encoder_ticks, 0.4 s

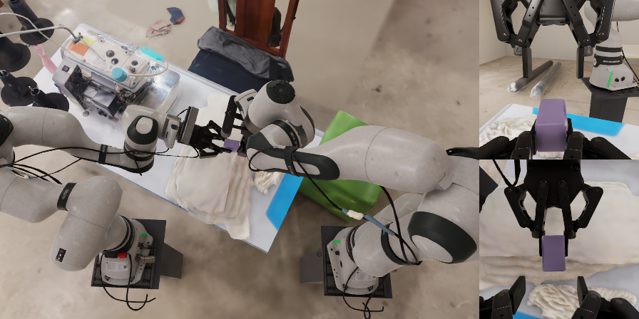R joints 45 -12 6 -144 14 144 -40, 296 3 241, 4 25 -97, 98 -17 0, 64. L joints -108 -73 103 -160 -15 167 115, 303 48 186, -17 -95 -26, -98 18 0, 32. Camera -152 -2 1289, 35 1 -94, 4 -100 0
2564,1913,2121,409,2213,3685,1596,64,819,1217,3221,224,1877,3950,3353,32

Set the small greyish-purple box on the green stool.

2566,1936,2124,407,2214,3712,1594,64,819,1217,3221,224,1877,3950,3352,0
